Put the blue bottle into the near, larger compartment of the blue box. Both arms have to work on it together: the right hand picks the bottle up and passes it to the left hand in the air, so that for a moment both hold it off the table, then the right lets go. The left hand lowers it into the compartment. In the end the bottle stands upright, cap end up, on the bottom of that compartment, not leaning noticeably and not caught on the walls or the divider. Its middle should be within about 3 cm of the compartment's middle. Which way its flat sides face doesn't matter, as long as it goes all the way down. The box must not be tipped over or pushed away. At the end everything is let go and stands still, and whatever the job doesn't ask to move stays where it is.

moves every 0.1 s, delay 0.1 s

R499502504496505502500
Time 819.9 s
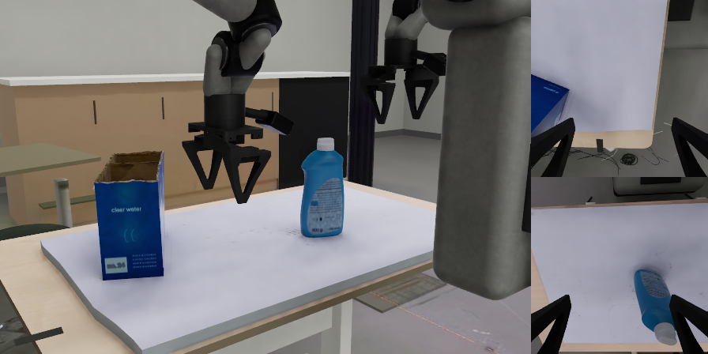C513 R560526486502600500417502445089e641463472 L484546430498600501559502419089e472459354

R497503510492510503500 L504501500
R496507515487516505500 L504501500
R494509516484518507500 L503500500
R493511514483519507500 L503500500
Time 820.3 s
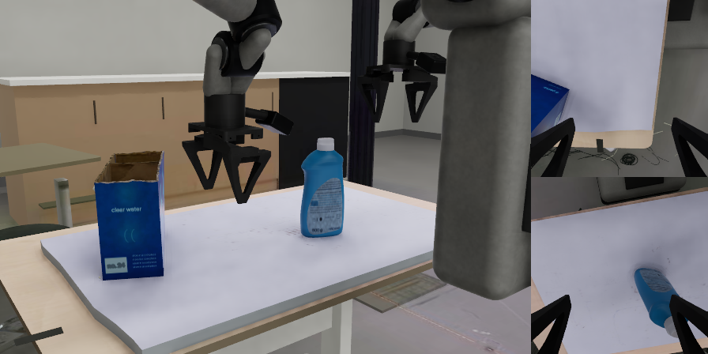C513 R560528490496599487409491459089e641464472 L484546430498600501559502419089e472459354

R492512513483520507500e496509503 L503501500
R491513511483519507500e496509503 L502501500
R492512514484519507500
R490509514484520508500
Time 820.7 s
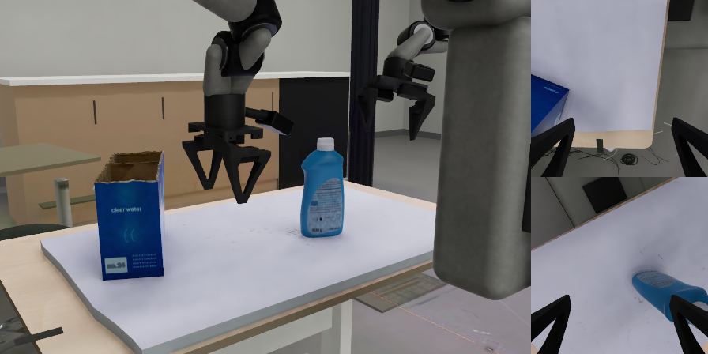C513 R558534494481592465403477490089e640469473 L484546430498600501559502419089e472459354

R491513511483520507500
R492517509482519507500
R492518508482519507500
R492518508483520507500
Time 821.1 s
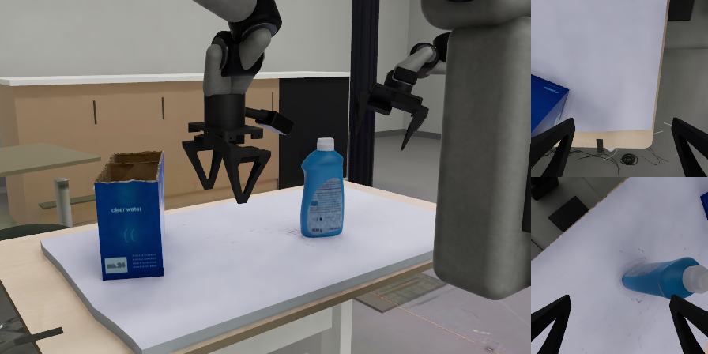C513 R554538499461579453408469524089e639475473 L484546430498600501559502419089e472459354

R492517506483519507500
R493518506483519507500
R492518506483520507500
R493519505482520506500
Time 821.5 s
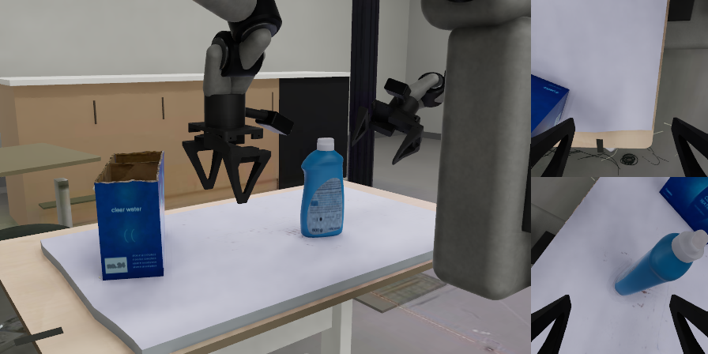C513 R551545502440562450423470556089e639481473 L484546430498600501559502419089e472459354

R493519505482519506500
R493519505483519507500
R493519504483520507500
R494520503483520506500
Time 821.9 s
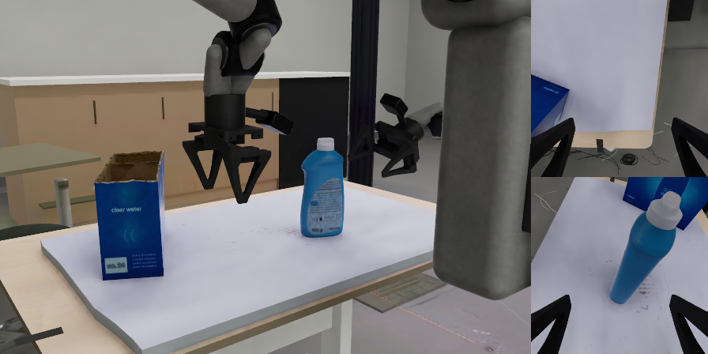C513 R548552504421544456444481581089e639488471 L484546430498600501559502419089e472459354

R494520503483519506500
R494517503485516506500
R495514502488513505500
R497507501494507503500
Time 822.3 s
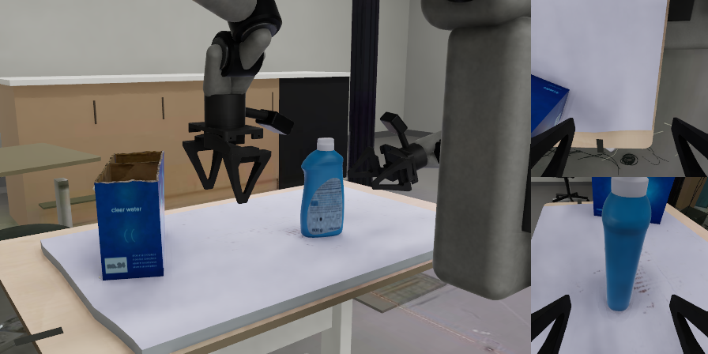C513 R546559505409528469467497594089e640495468 L484546430498600501559502419089e472459354

R499503501498502501500
R499500502
R499499502
R499499502
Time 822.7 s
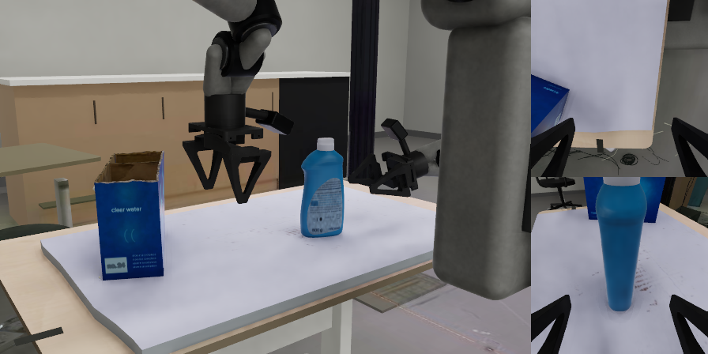C513 R546561505408526472471500596089e640497467 L484546430498600501559502419089e472459354

hold
hold
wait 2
R489503497
R479507493
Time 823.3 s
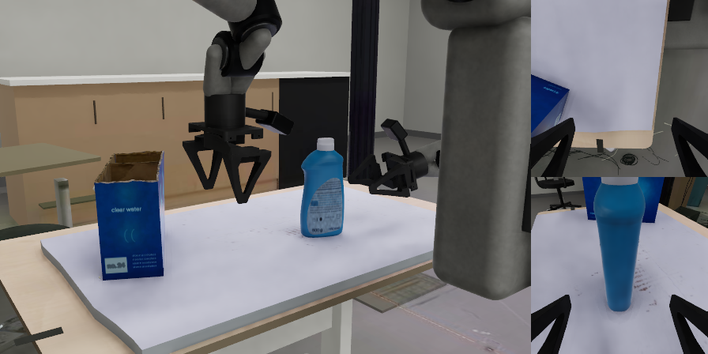C513 R545561505407526472471501596089e639498467 L484546430498600501559502419089e472459354

R467510489
R461512487
R466510489
R473507492
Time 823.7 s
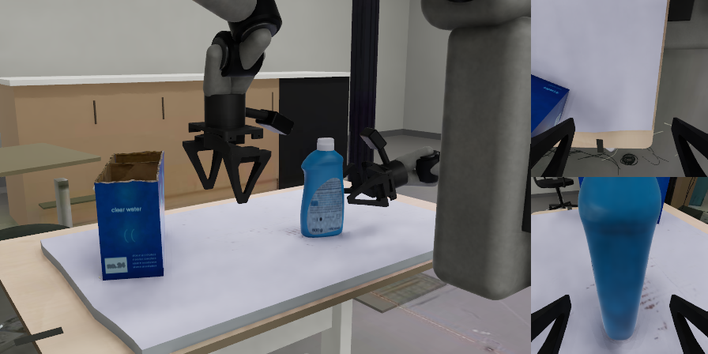C513 R533565501407525472471501596089e634504467 L484546430498600501559502419089e472459354

R482505495
R488504497
R494502499501499500460
R498502500501500499460
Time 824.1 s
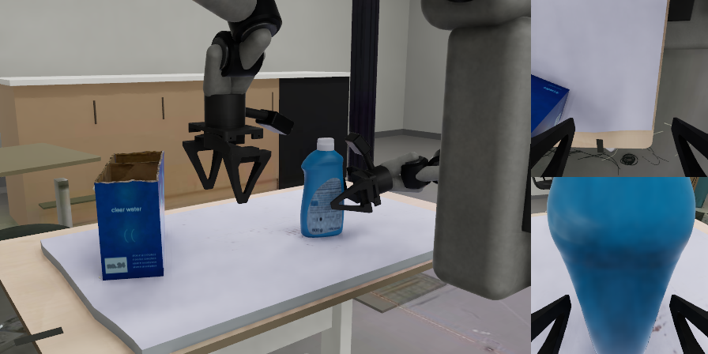C513 R526567499407525472471501596082e631508467 L484546430498600501559502419089e472459354

R500501500501500499460
R501501499501499500460
R500500499501499500460
R500500499501500500460
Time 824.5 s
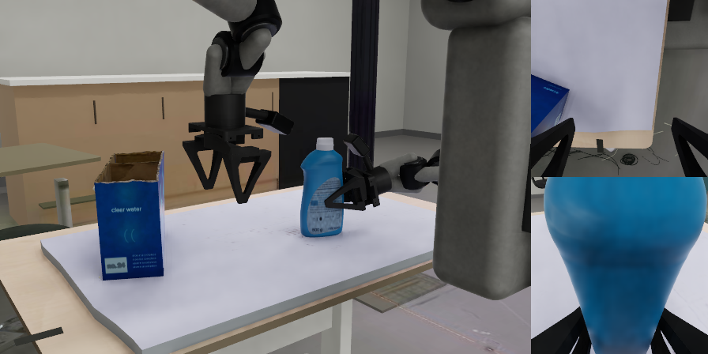C513 R526567500407525472471501596043e630509467 L484546430498600501559502419089e472459354

R500500500500500500460
hold
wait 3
R500492499 L500484500500500500473
R499484499 L500469501500500500473
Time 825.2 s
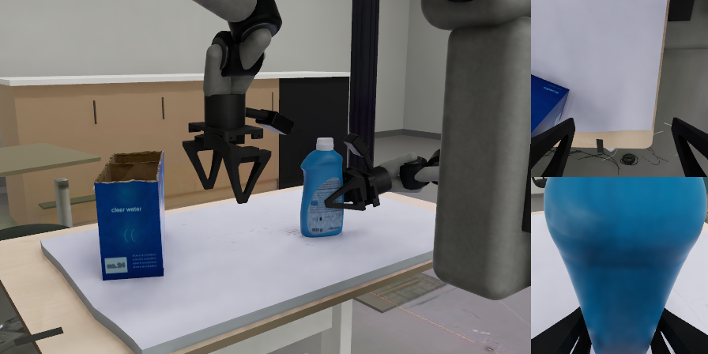C513 R526567499408526472471501596043e631508467 L484546430499600501559501419083e472458354

R495470497500502500490 L501447505501500500485
R490458497501505501490 L499435507e514459494
R482451493502507502490 L502431514500498501500e513460503
R478454488501508501490 L503432521500497502500
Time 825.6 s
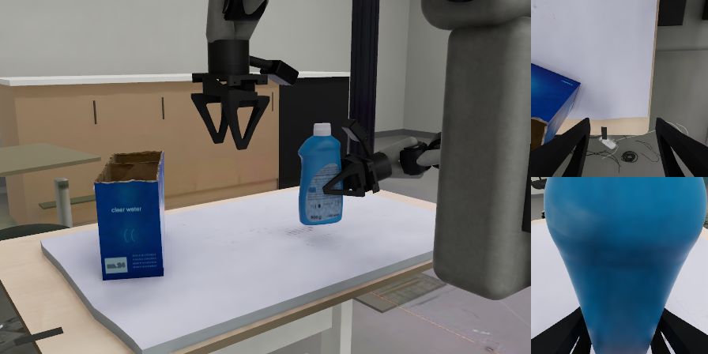C513 R524558496407527476475502597043e635501468 L486525432500600501558501419060e475448353

R473460480500508501490 L508439532501496501500
R469462477500508502490 L512445538500497500500
R467466475501509502490 L516456549500498499500e505481550
R465468474500509502490 L519465556500498499500e510482558
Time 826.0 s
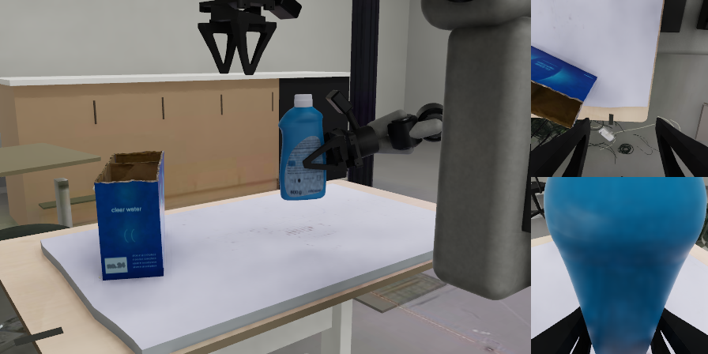C513 R514544488405529488488502599043e636495470 L489502445500600500563500422060e477439364

R465472474500507503490 L522477562500498500500
R467474477501506503490 L525489563500498500500
R475481483501505502490 L521497554
R481482486500503503490 L518501541500499500500e520496541
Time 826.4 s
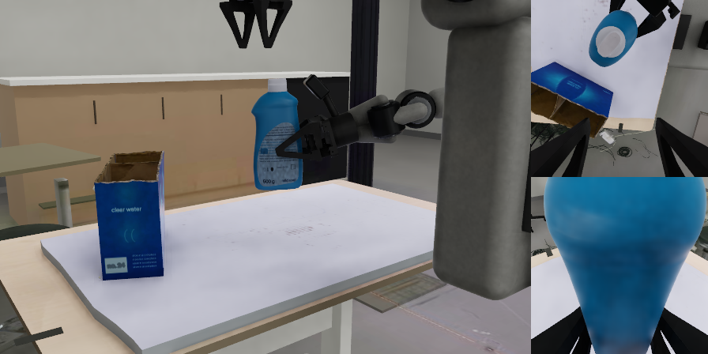C513 R502537478404529498498502600043e631499471 L496494469500600501566500425060e481436387

R489488494 L510500522e515493521
R494491497 L502499507
R497493500
R498493500
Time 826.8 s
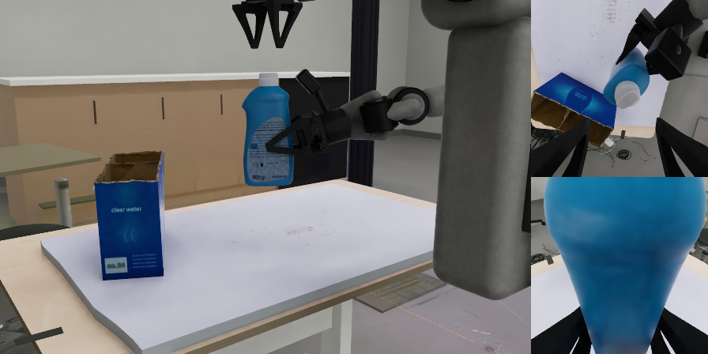C513 R499535476404528500500502600043e629502470 L500494478501600501568500426060e486435397

R498493500
R497493500
R498494500
R498496500
R499497500
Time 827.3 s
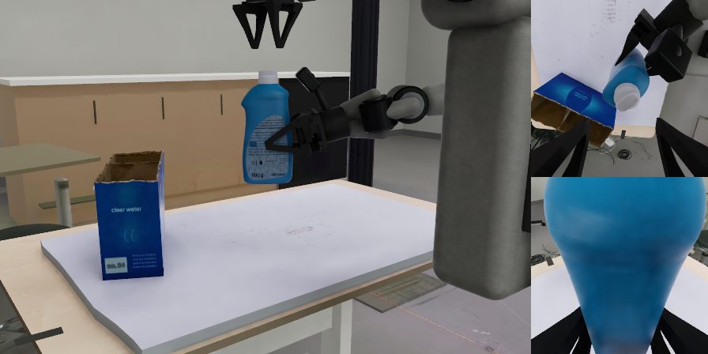C513 R498534476404527500500502600043e629502471 L500494478500600501567500426060e486435397

R499498500
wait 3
L501509498
L501518497
L502528495
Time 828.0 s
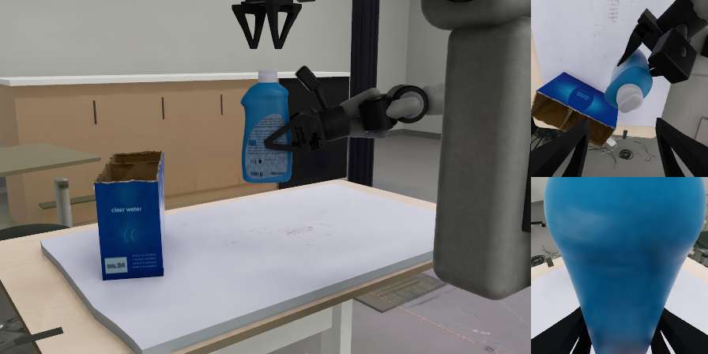C513 R498534476404527500500502600043e629502471 L499495478499600502567502426060e486435397

L501533495
L501526496
L501518498e499506502
L501509499e501500501
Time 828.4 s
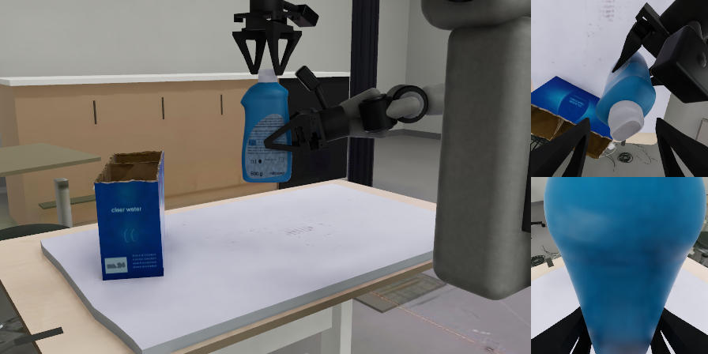C513 R498534476404527500500502600043e629502471 L500506476500600501567501426060e483441398

L501503500
L499499502500500500460
L500500502500500500460
L500500501500500500460
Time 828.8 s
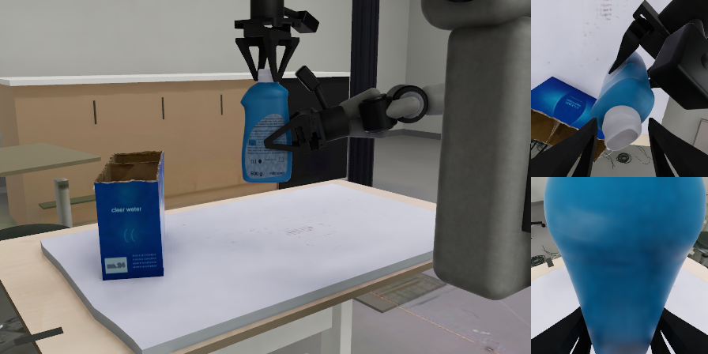C513 R498534476404527500500502600043e629502471 L500507476501600501567500426039e483441398

L500500500500500500469
L500500500500500500468
L501500501500500500469
hold
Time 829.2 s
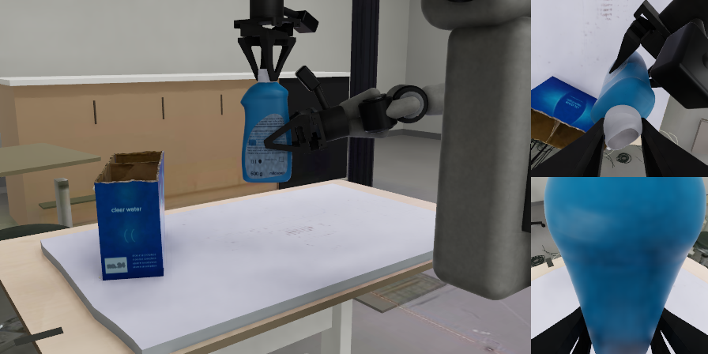C513 R498534476404527500500502600043e629502471 L500507476501600501567500426032e483441398

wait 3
R500500500500500500536
R500500500500500500536
R501500500500500499531
R503506500500500498510
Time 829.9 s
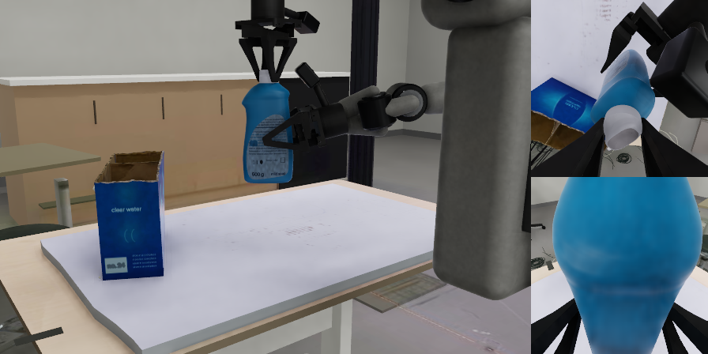C513 R497532476403525500500501600072e629501471 L500508476501600500567500426032e483441398

R502505500
R502505500
R501504501
R512500501 L495491499
R523496500 L490483499
R534492500 L482476498501506500490
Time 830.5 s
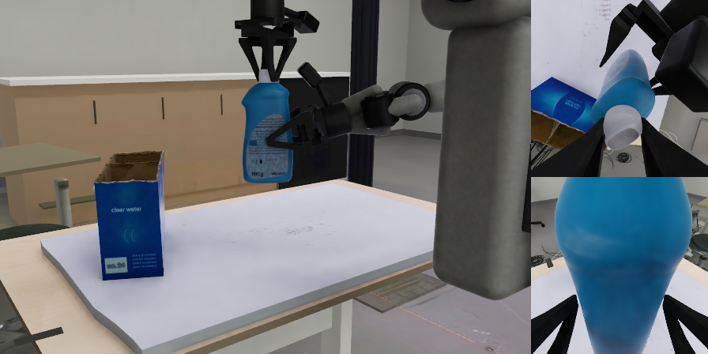C513 R500532476403526500500500600077e631499471 L500506476501600500567499426032e483440397

R539492501 L474475497501511501490
R535495501 L466478493501518501490
R527498501e512461499 L463481492501523501490
R514499500e503474501 L461486489500524501490
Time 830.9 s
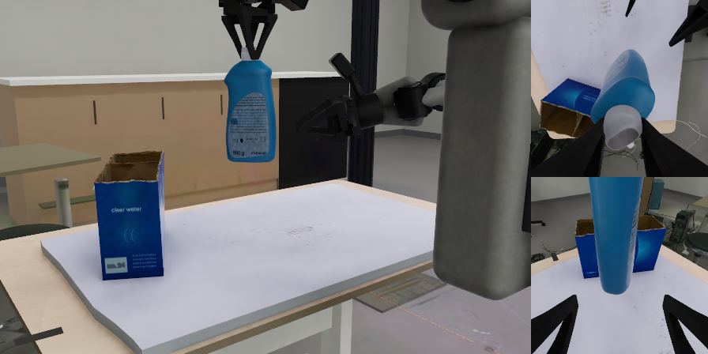C513 R514528476403526500500500600077e640485470 L491498475501600501548500412032e482435389

R504497503 L460489489500524501490e496497475
R500498505 L462491490501525500490e496499480
L462493489501524501490
L462495488500524501490
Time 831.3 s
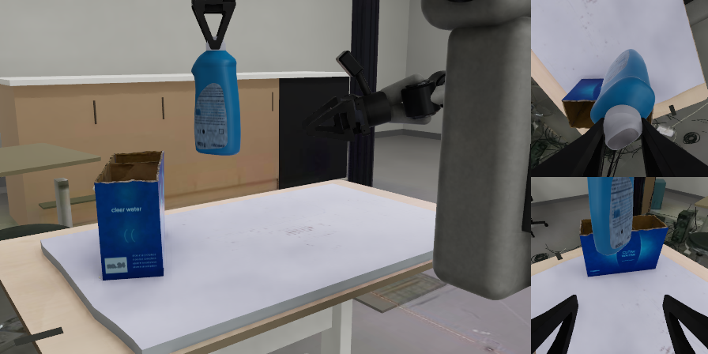C513 R515528475403526499500500600077e641480470 L476494471501600501512501401032e480435380

Re496492502 L462497489500525500490
Re495490503 L462500488500525499490
R498496503 L463501489500525500490e496509508
R498495502 L464503489500525500490e498508515
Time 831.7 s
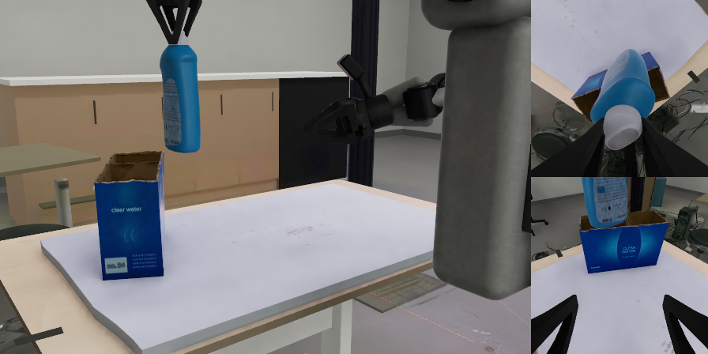C513 R516529476404527500500501600077e640478471 L460492467501600502474502403032e477440378

R501501498 L465502490500525500490
R501502499 L474501495501524500490
L477504495500521500490
Re495492502 L483505496499516499490e527490553
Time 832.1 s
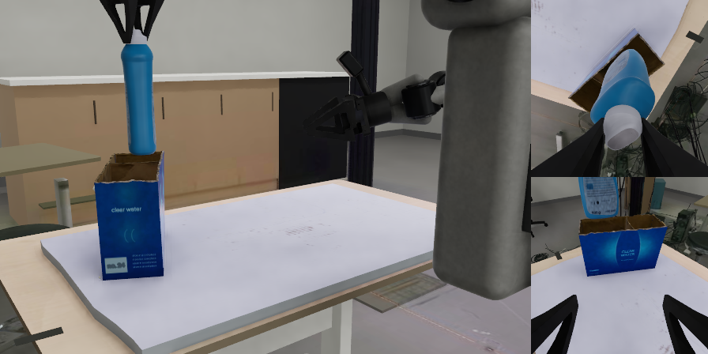C513 R516528476403526500500501600077e640477471 L445493462501600502444502417032e476444386

Re495492502 L490497501501512500490e528489548
R499497502 L501489510503509501490
R499497501 L506492509501504499490
R501503498 L505497507
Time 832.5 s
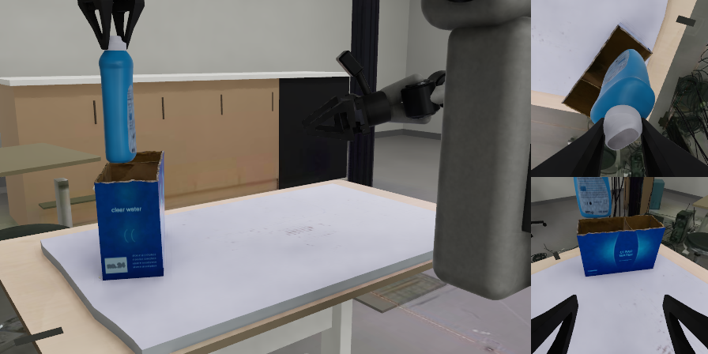C513 R516527477403526500500500600077e639476471 L440494460500600501434501425032e484441401

R501503498 L501497503
L500497502
L500497501
L500497501
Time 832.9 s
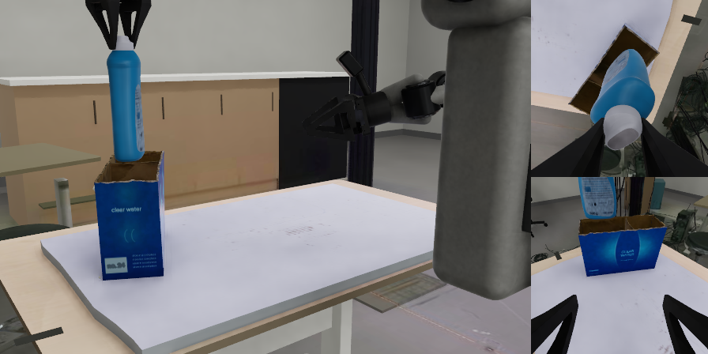C513 R516528476403526500500500600077e639476471 L442494461501600502433502426032e484441402

L499498501
L499498501
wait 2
L499509501500500500490
L498519502
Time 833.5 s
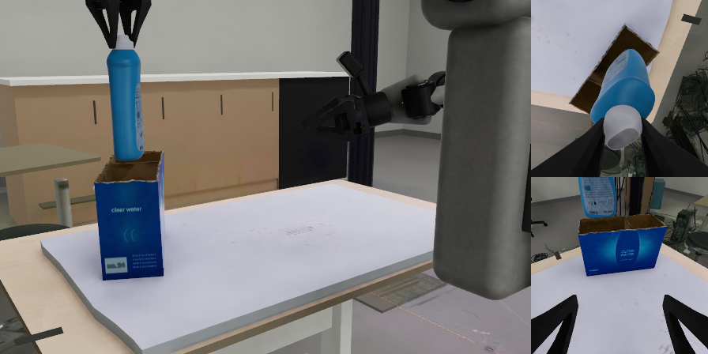C513 R516528476403526500500501600077e638476471 L442494461500600502433501426032e484442401

L499533502500499499490
L501542503e480518478
L500551500500498499490e478525478
L495557495499497499490
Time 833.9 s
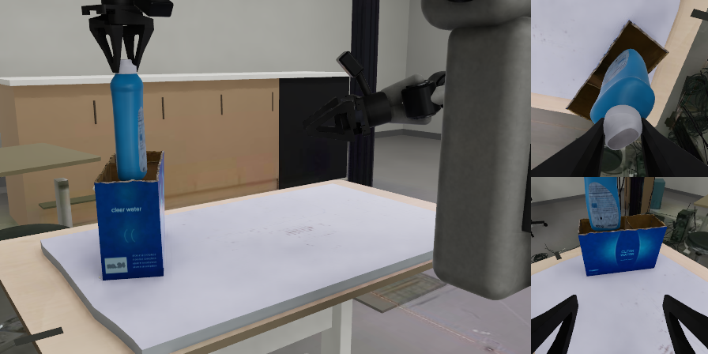C513 R516528476403526500500501600077e638476471 L442506463500600503433502426032e480446398

L497559496499497499490
L500557499
L503547502
L503538501501499498490
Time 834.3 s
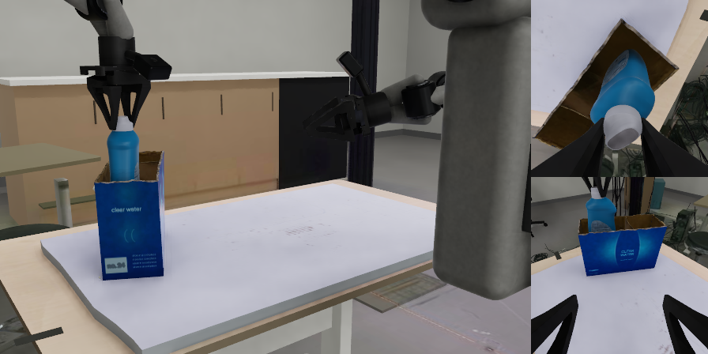C513 R516528476403526500500501600077e638476471 L440528462499600501435500424032e474456394

L502527502
L503520502
L502513502
L503509503
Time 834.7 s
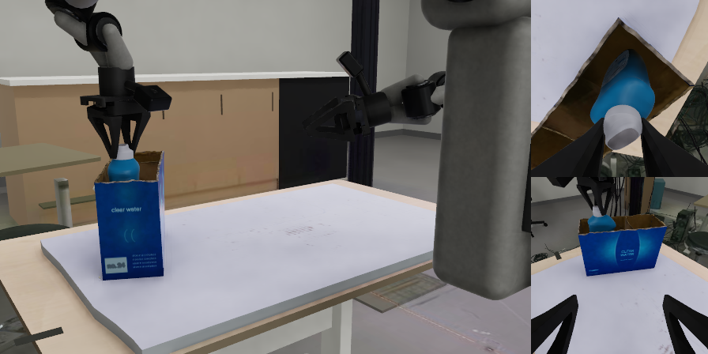C513 R516528476403526500500501600077e638476471 L439538461500600501437501423032e473462393

L503505503
L503505501
L503504501
L503504501
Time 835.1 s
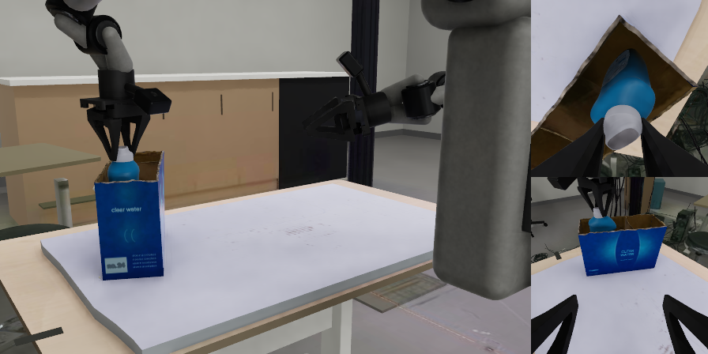C513 R516528476403526500500501600077e638476471 L439539462500600502437501423032e473463393

L503504501
L502503500
L502503500
L502502501
L501502501
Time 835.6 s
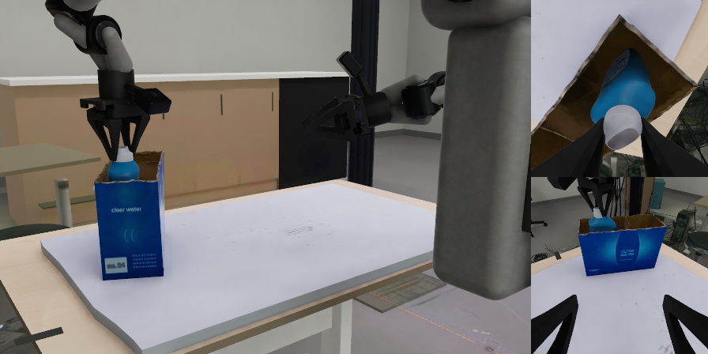C513 R516528476403526500500501600077e638476471 L439539462500600502437502423032e473463393

L502502500
L502502500
hold
L501501500500499500527
L502502500500499500527
L501501500499500500523
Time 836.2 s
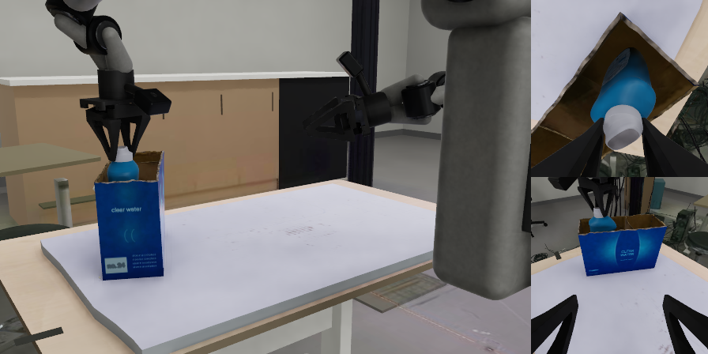C513 R516528476403526500500501600077e638476471 L439539462500600502437502422043e473463393

L498498499499500500505
L498498500
L497498499
L497498498
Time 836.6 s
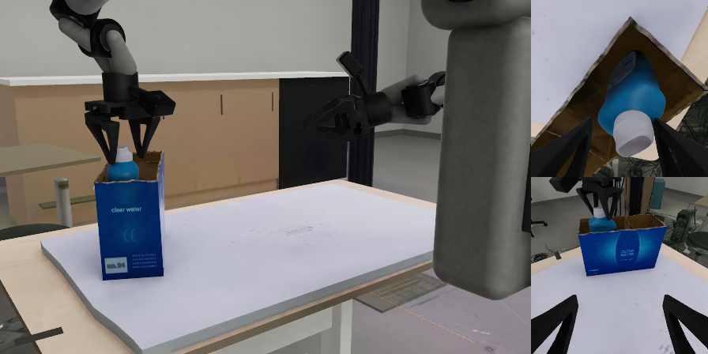C513 R516528476403526500500501600077e638476471 L441540463501600503437503423056e473463394

L498488499
L499478499
L500462501
L500454499
L496459498
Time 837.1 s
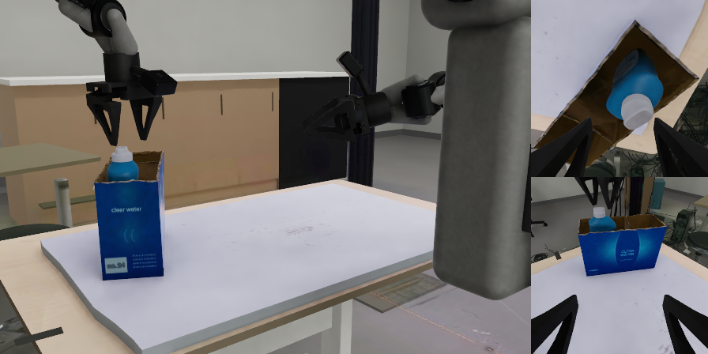C513 R516528476403526500500501600077e638476471 L442530464502600503436503423056e474458394

L496469498
L499486498
L500497498
L499501498
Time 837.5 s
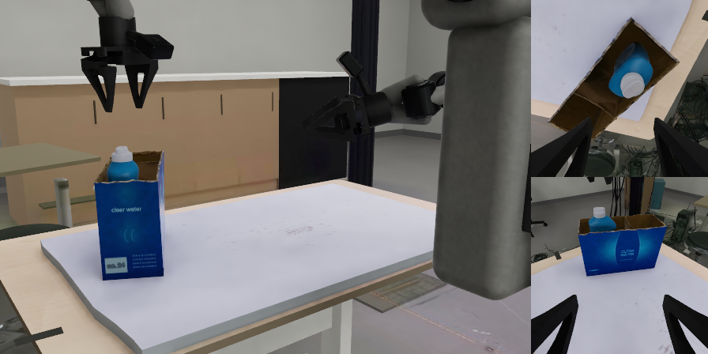C513 R516528476403526500500501600077e638476471 L441518463501600504437503423056e476452394

L499502498
L500501498
L500501498
hold
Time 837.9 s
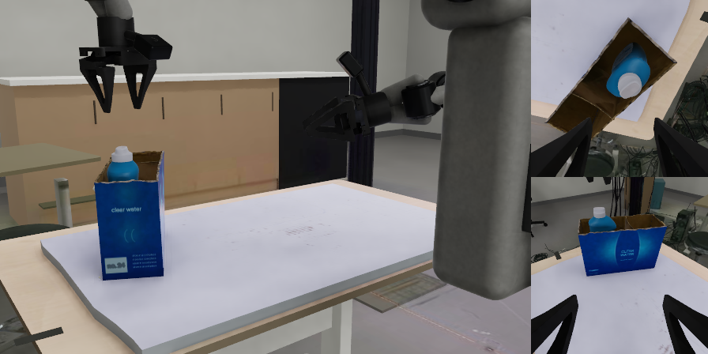C513 R516528476403526500500501600077e638476471 L440519463500600503437503422056e476452394

hold
hold
hold
hold
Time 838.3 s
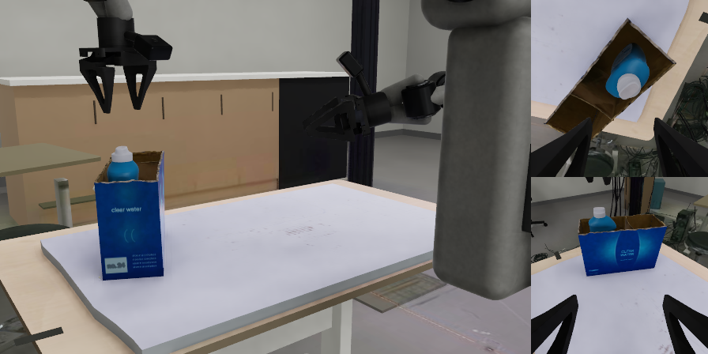C513 R516528476403526500500501600077e638476471 L440519463500600503437502422056e476452394

hold
hold
hold
hold
